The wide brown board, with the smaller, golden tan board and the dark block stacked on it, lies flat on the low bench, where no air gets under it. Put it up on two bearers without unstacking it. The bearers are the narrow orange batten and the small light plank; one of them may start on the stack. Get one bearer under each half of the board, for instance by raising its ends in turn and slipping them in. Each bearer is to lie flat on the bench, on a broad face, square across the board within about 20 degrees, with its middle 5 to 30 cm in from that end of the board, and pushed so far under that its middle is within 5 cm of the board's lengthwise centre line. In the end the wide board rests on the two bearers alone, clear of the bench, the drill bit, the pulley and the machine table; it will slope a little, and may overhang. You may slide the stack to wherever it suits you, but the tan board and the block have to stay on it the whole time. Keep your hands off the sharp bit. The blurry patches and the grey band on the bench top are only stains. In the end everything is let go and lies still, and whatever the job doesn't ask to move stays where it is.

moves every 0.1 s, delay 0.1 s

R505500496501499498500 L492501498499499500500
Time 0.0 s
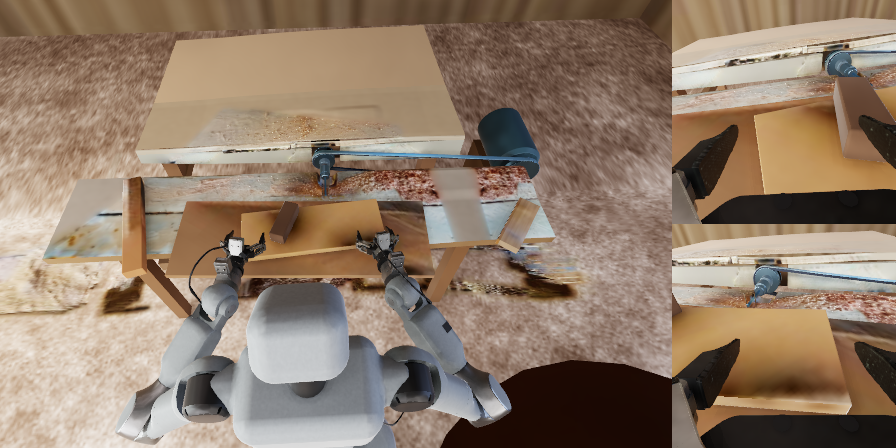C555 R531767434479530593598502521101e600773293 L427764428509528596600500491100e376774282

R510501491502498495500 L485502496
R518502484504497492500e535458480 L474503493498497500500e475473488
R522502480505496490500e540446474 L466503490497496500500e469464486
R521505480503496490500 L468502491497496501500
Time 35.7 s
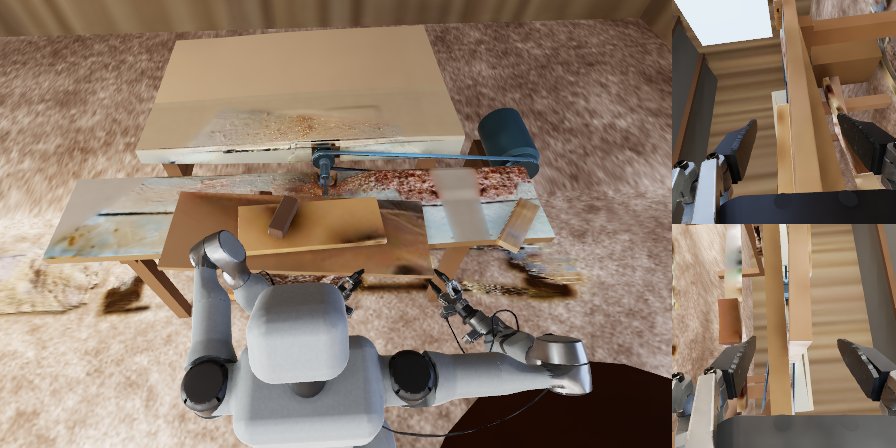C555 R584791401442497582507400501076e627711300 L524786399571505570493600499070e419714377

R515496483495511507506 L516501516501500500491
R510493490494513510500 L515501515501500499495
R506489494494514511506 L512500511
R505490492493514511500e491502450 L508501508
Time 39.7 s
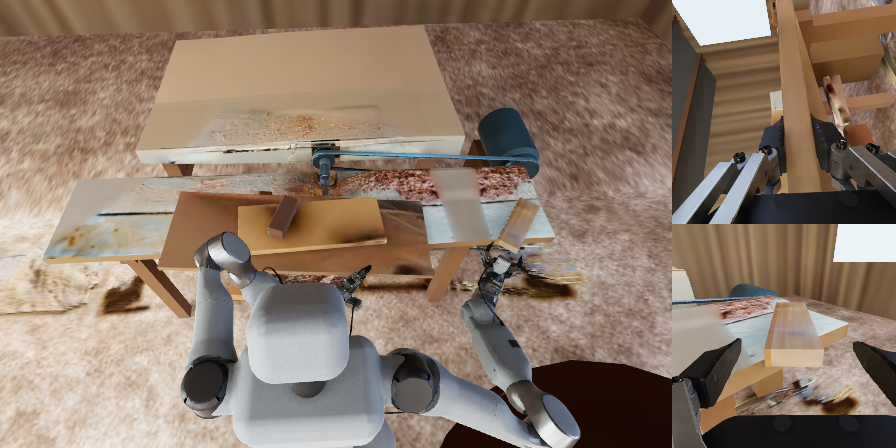C555 R651777420556510582582500443098e619738272 L531788406570505571492600500020e421717377

hold
hold
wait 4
R502503503501500499500
R504507507503500498500
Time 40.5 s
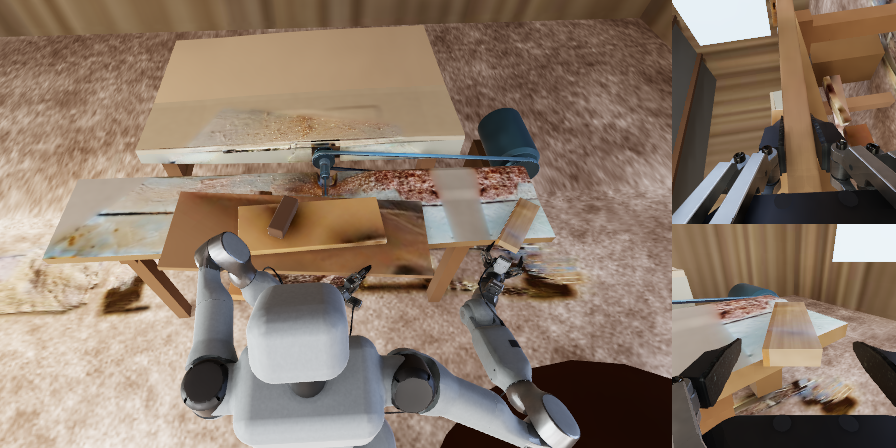C555 R652777420557510582582500443098e619739273 L531788406570505571492600500020e421717377

R509516513506500495500
R512523518508500493500
R515525520507500494500
R514521518506500496500e481543516
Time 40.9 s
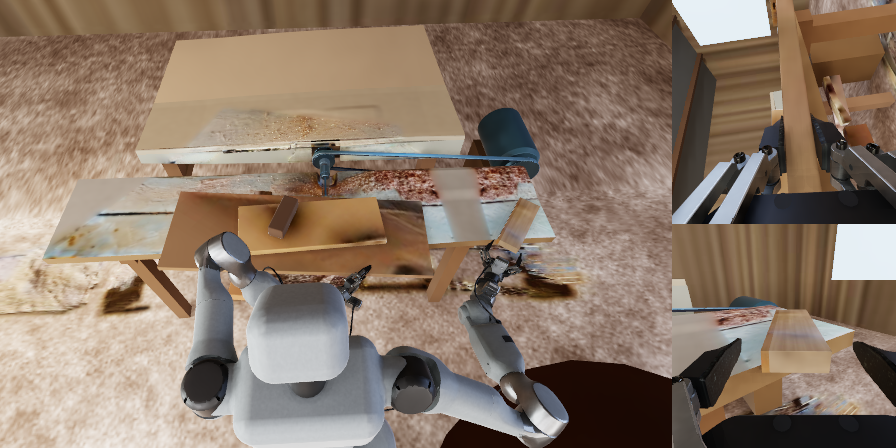C555 R655782426556498583583499444098e618746280 L531788406570505571492600500020e421717377

R510511512504500498500e483533508
R510508509502501499500
R509503511502500499500
R508504510
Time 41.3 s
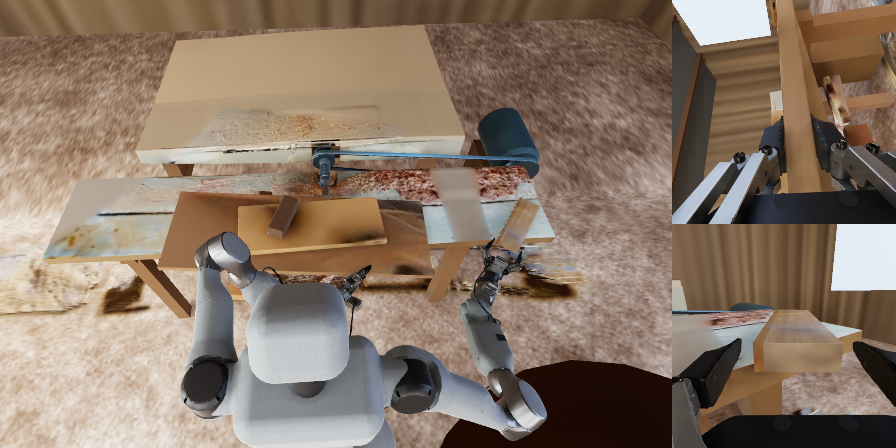C555 R659786431556491582583499444098e612758285 L531788406570505571492600500020e421717377

R506504508501500499500e489517506
R505504507e488518505
R506504505
R506501506501501500500
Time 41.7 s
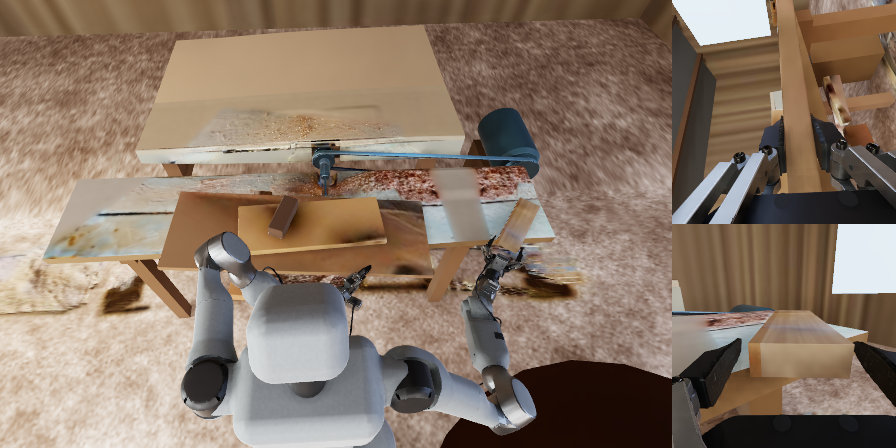C555 R661788434556489582583499444098e609763288 L531788406570505571492600500020e421717377

R503502505
R501504504
R502503505501499500500e491512504
R501502504501499500460e491511502
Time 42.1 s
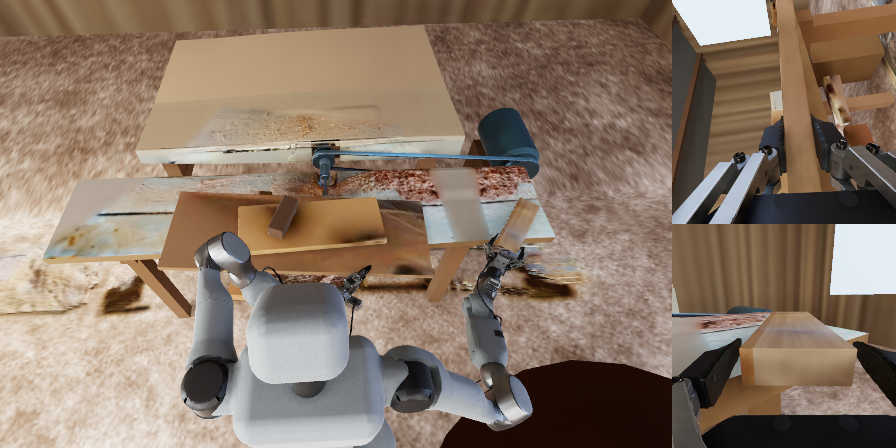C555 R663787437556488582583499444098e608765290 L531788406570505571492600500020e421717377

R502503500500501500460
R500501500500500500460
R499501500500500500460
R499501500500500500460
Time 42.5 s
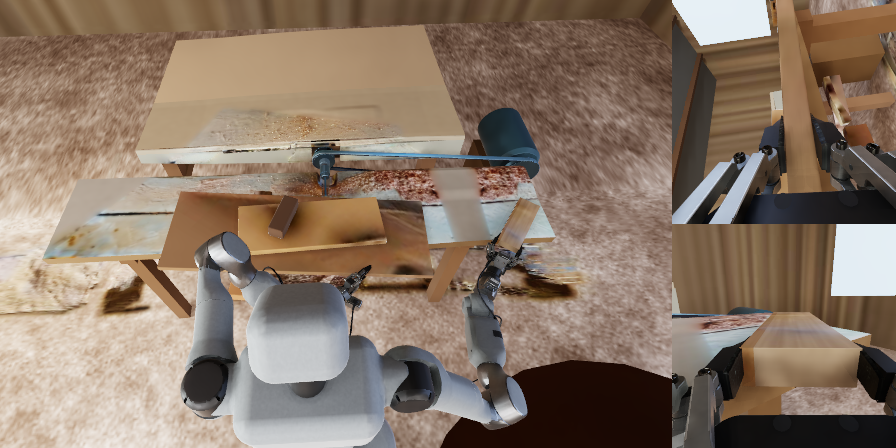C555 R663788437556488582583499444080e606767291 L531788406570505571492600500020e421717377

R499501500500500500460
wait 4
R497500500 L500496500
R496499499500498500490 L500493500
R486497497501495500490 L500489500500500498490
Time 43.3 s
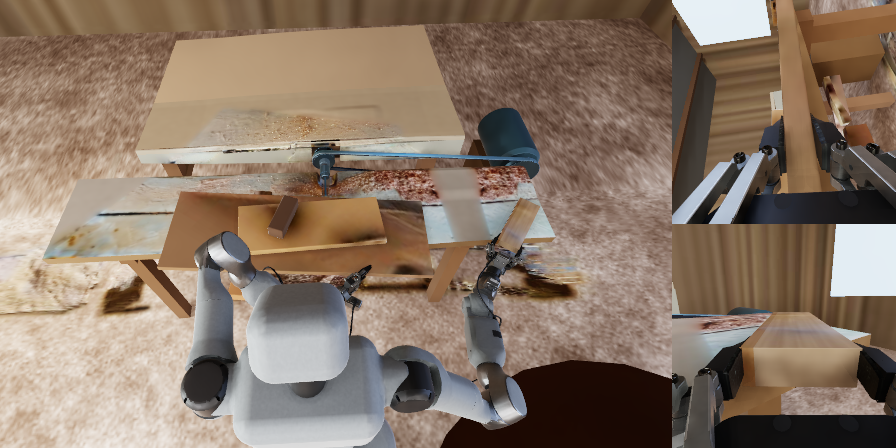C555 R663788437556488582583499444080e606767290 L531787406570505571492600500020e421716377

R479496496501493499490e498500485 L500487500
R469497493500490499490e497500479 L500487500501500497490
R466496490500489500490 L500487500501500497490
R473496492501492500490 L500490500501500497490
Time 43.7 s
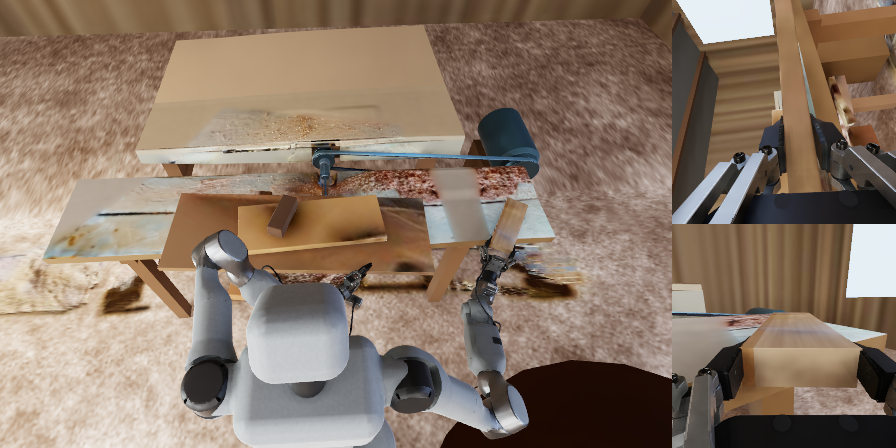C555 R654788435547487588588499453080e606767284 L531783406570503571495600500020e420714377

R472497493501491500490 L500491500
R467497491500489500490 L500491500501501497490
R470497491500490500490e493502481 L500491500
R469497492500490500490e489506481 L500491500
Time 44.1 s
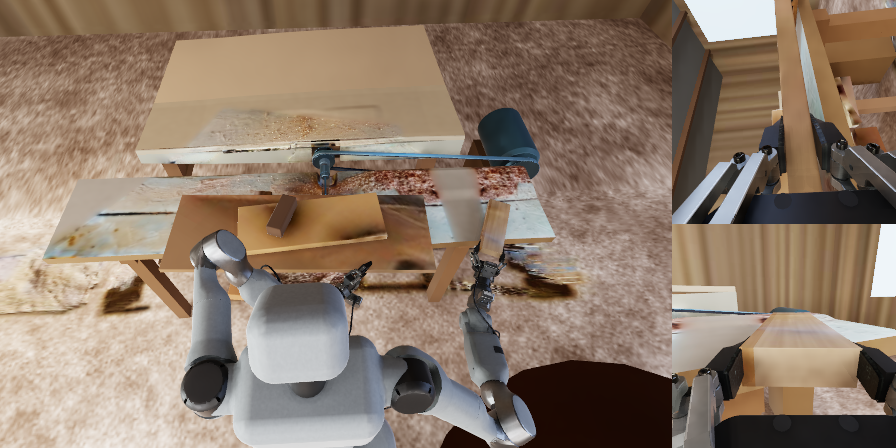C555 R642788431535487593594499465080e606764277 L531781405571501571498600500020e419714377

R468497490501490500490 L500490500501500498490
R471497491501491500490 L500491501
R470498491501491500490 L501491501
R467497490501490500490e491503484 L501491501
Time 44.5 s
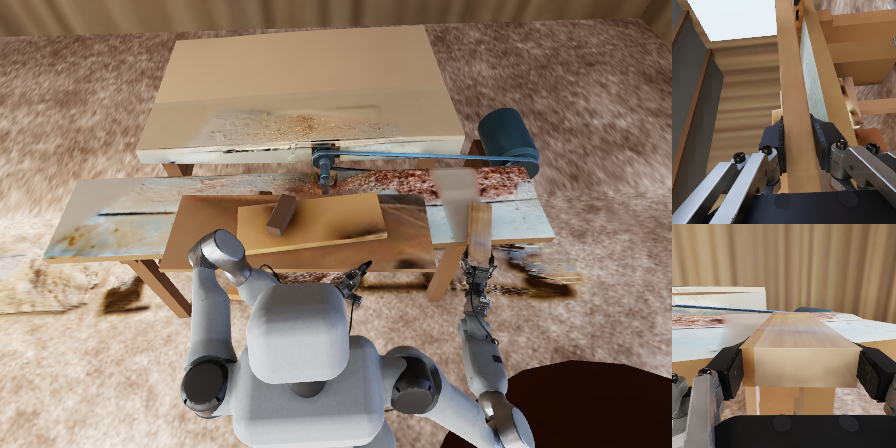C555 R630788428522487597597499478080e604764271 L531779405571501571499600500020e418713376

R469497491500490500490e488507484 L501491501
R477496492500492501490 L500492501
R481497494500493500490 L500494501
R482497495501494500490e492505493 L501494501
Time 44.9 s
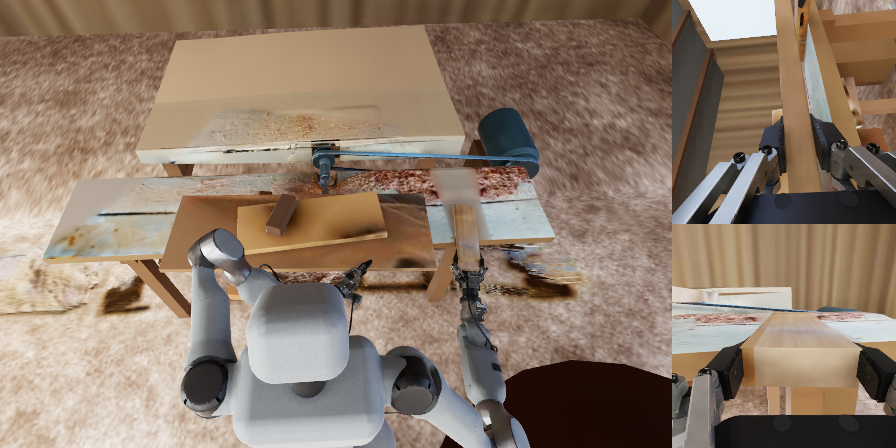C555 R619788424510487599600499490080e601765266 L531778405571501571499600500021e418713376

R484497496501495500490e489508493 L501495501
R489497497501497500490 L501495501e496503499
R492497498 L501495501
R492497498500498500490 L501495500
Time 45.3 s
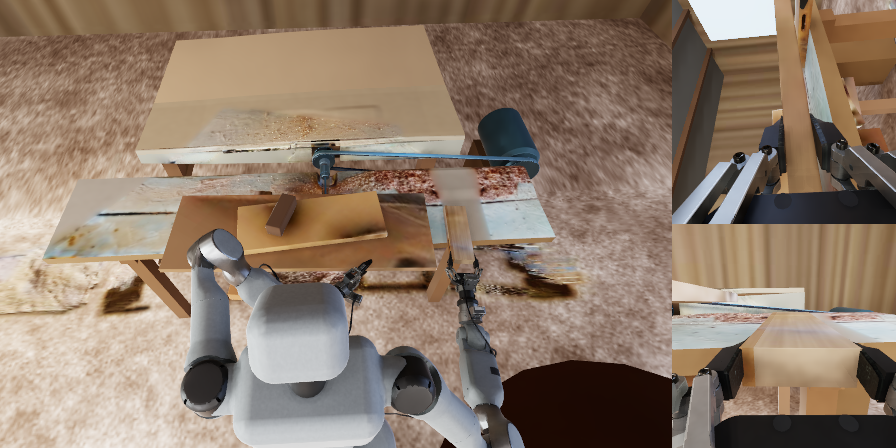C555 R613788423504487599600499496080e598767264 L531778406571501571499600500021e417713376

R491497498500497500490e490508496 L500496500
R491497498501497500490e488510496 L500496500
R493496498501498501490 L500497500
R494497499 L501497500
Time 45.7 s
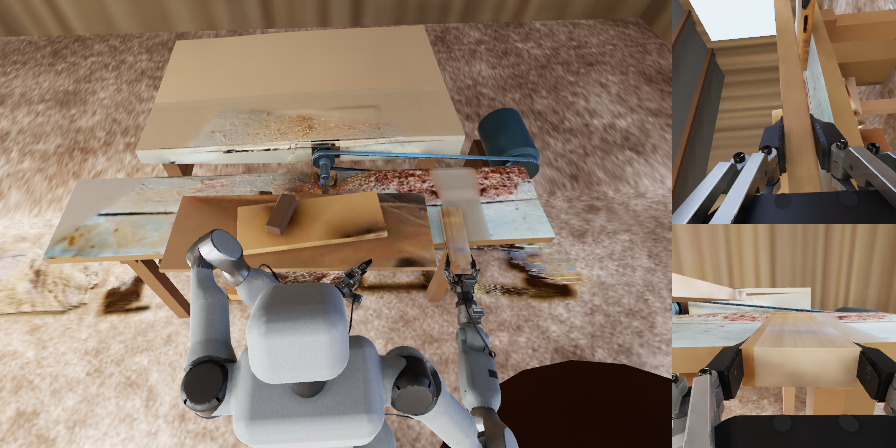C555 R610788422501487599600499499080e595769262 L531777405571500571500600500021e417713376

R496497499 L501497500
R498497500e496504499 L500497500
R498497500e496504500 L500498500
R499497501 L501498500
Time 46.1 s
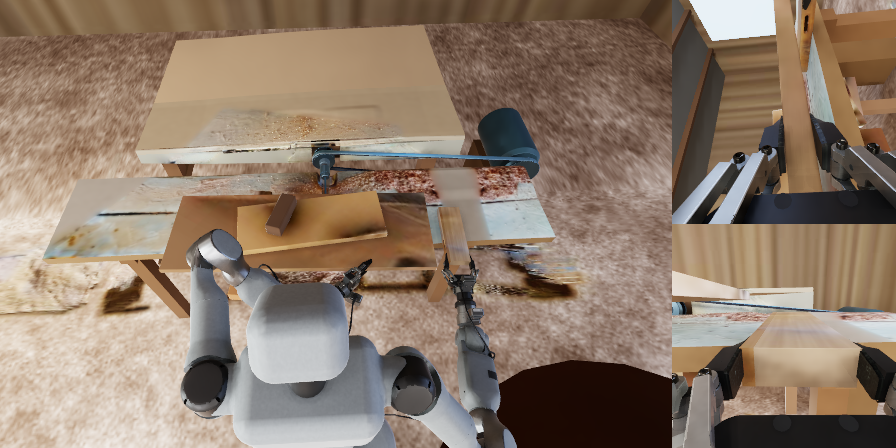C555 R609788421500487599600500500080e595769262 L531777405571500571500600500021e416713376

R499497501 L501498500
R499497501 L501498500
R499497500 L501498500
R499497500 L501498500
R499497501 L500498500
R499497501 L500498500
R499497500 L500498500
R499497500
R499497501
R499497501
R499497500
R499497500
R499497500
R493497501
R487497501
R475497501
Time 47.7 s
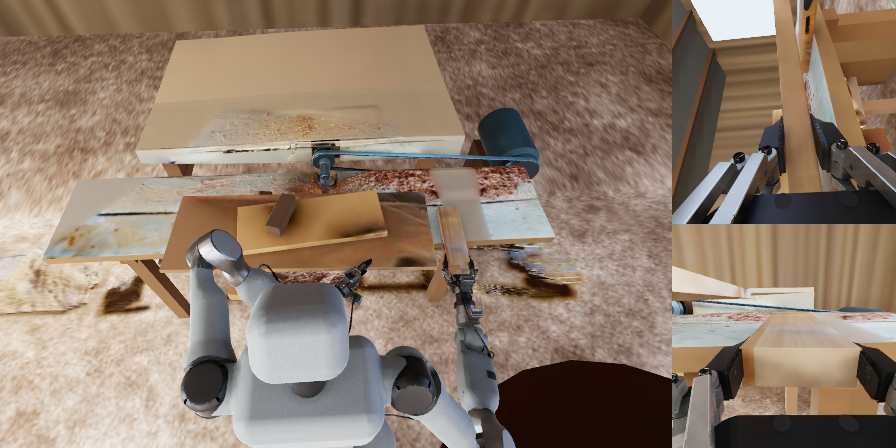C555 R608788421500487599600499500080e594770261 L531777405571500571500600501021e416713376

R466497501
R474497501e486510496
R474497501e485511497
R470497501
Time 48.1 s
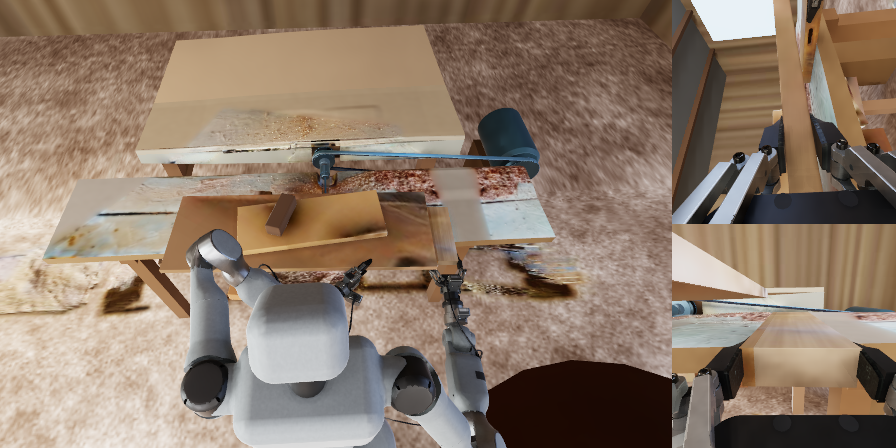C555 R598788421500488599600499500080e590773260 L531777406571500571500600501021e416713376

R470497501
R470497501
R467497502
R470496502
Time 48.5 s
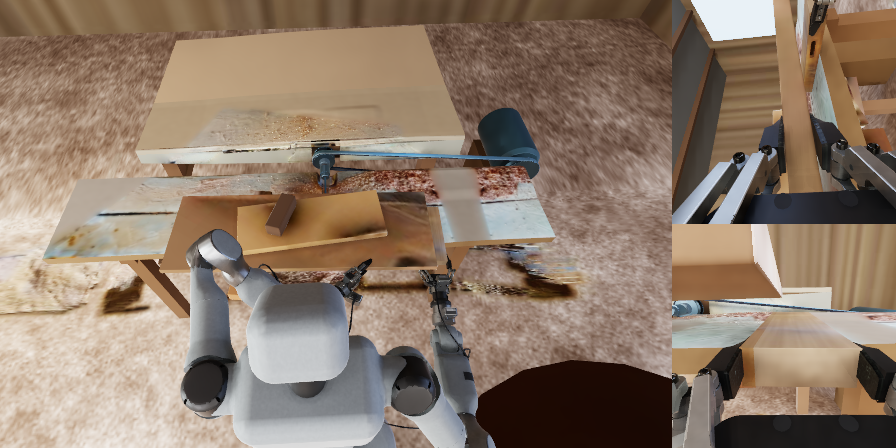C555 R587788422501488599600499499080e585775259 L531777406571500571500600501021e416713376

R470497501
R470497501
R470496501
R476497501
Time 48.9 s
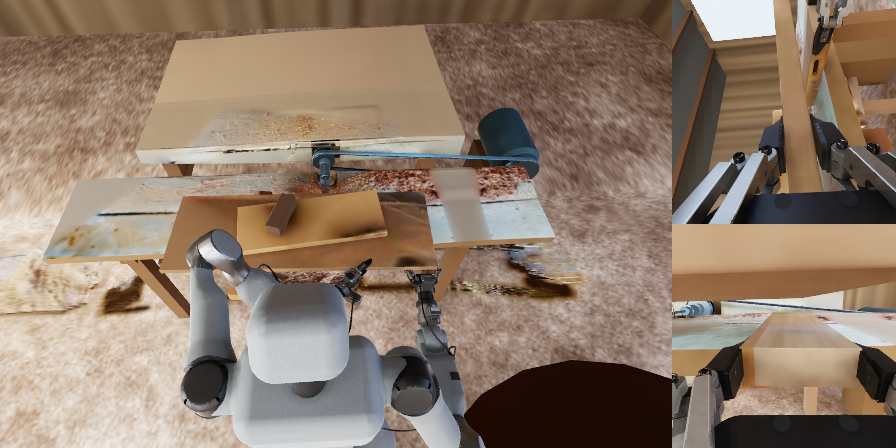C555 R575788422500488599600499500080e580778258 L531777406571500571500600501021e416713376

R481497501
R482497501
R486497501
R488498501
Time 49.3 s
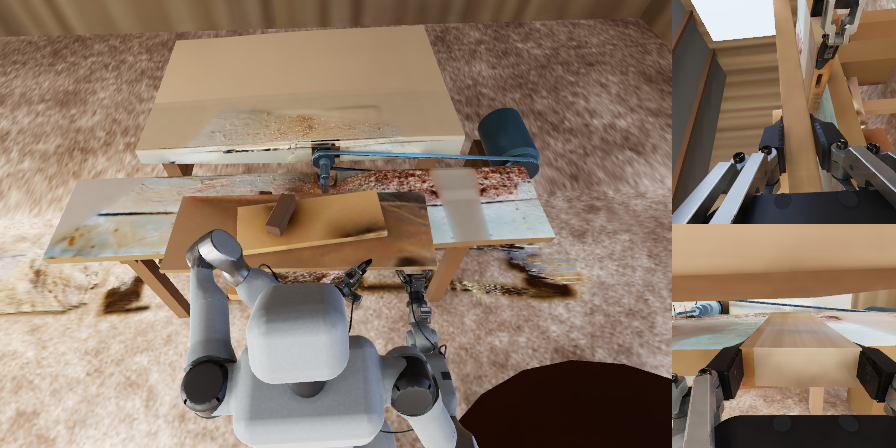C555 R568788422500488599600499500080e577780258 L531777406571500571500600501021e416713376

R490498501
R491498501
R491498501
R493499501
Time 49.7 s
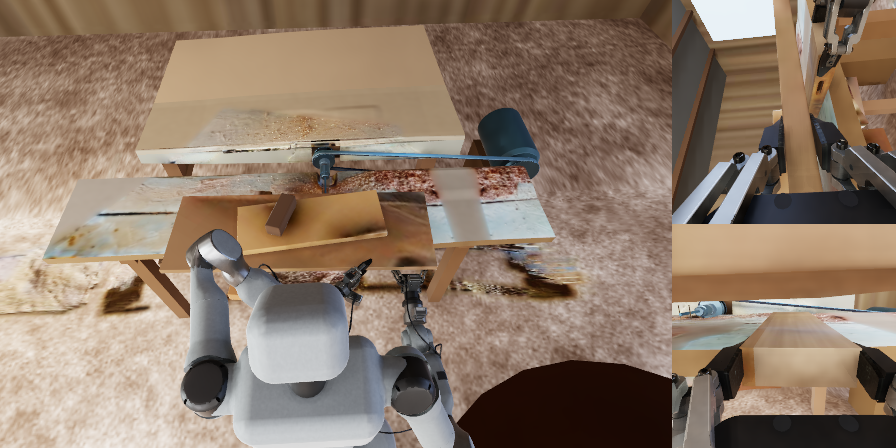C555 R565788422500487599600499500080e576781258 L531777406571500571500600501021e416713376

R494499500500499500490
R494499500
R495499500
R497499500
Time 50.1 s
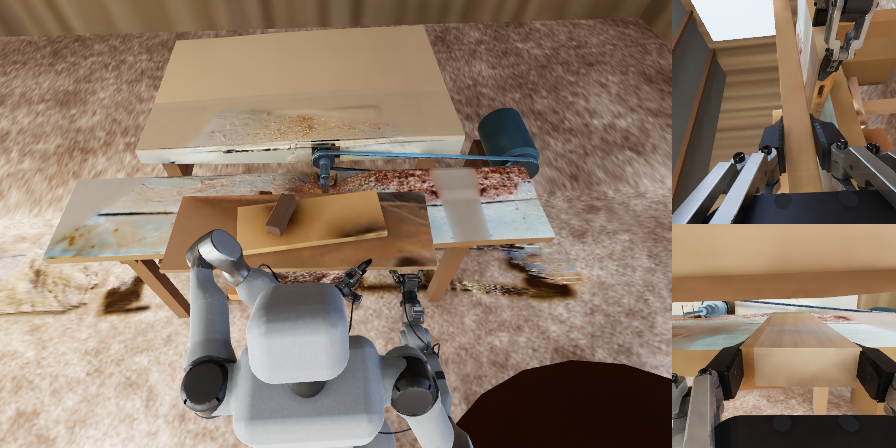C555 R563788422500487599600499500080e575781258 L531777406571499571500600501021e416713376

hold
hold
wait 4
R500499500500500500518
R500499500500500500518
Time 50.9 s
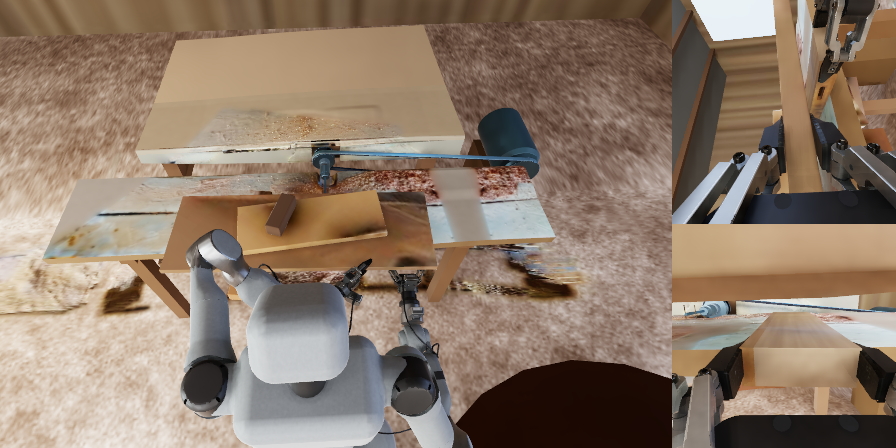C555 R562788422499487599600499501080e575781258 L531777406571499571500600501021e416713376

R500500500500500500516
R501503500499500500506
R502503500
R501502500
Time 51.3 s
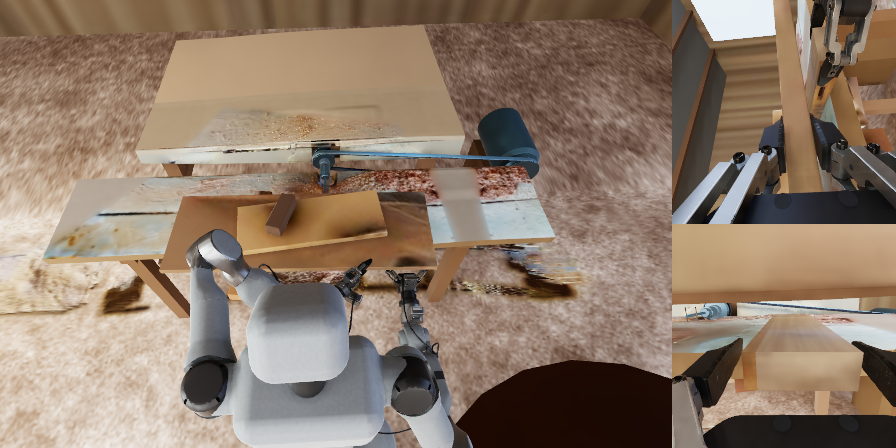C555 R562787422499487599600500501097e575781258 L531777406571499571500600501021e416713376

R501503500
R501503495
R502503489
R502503478
R501504470
R504504464
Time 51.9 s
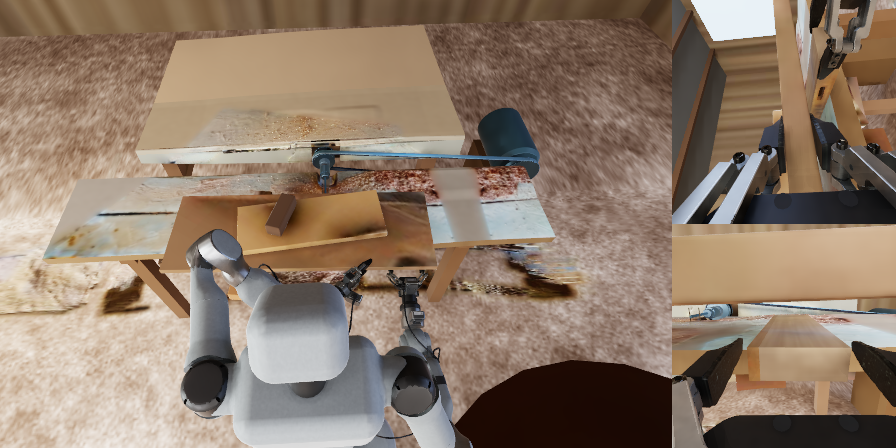C555 R562787417499487599600500501097e575778253 L531777406571499571500600501021e416713376

R508504463497501500500
R507504475
R509502475497500500500 L500502500
R514502470497500500500 L500503500
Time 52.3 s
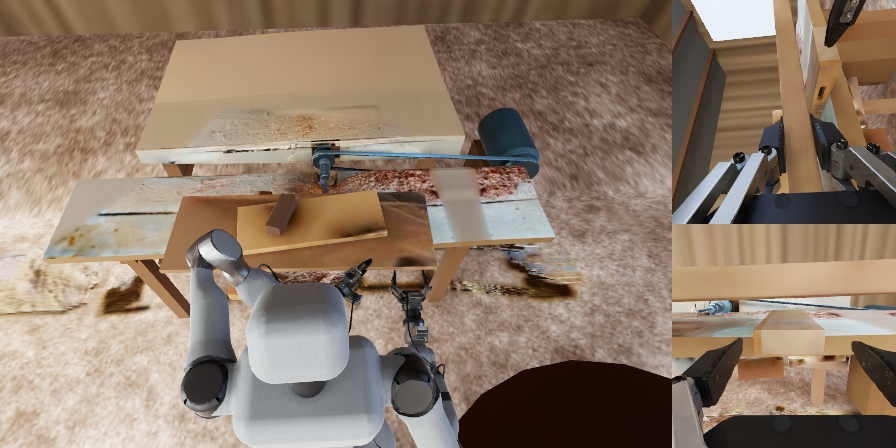C555 R564787405500489599600500500097e576770243 L531777406571499571500600501021e416713376

R513504472496500499500 L500504500
R513503472496500499500 L500508500
R515501469496499500500 L500511500
R513503475496499499500 L500511500
